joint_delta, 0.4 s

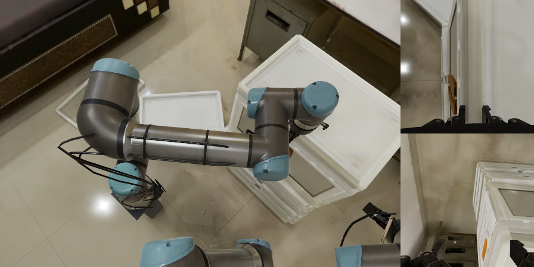R joints 44 -127 110 -96 -70 -41, 378 -371 837, 49 -1 -87, 1 100 0, 87. L joints 35 -85 84 -97 -79 41, 474 -50 774, 25 0 -97, 96 -9 25, 25. Camera -7 -60 1572, 31 27 -91, 66 -75 0

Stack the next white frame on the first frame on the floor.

L502481465555499498525
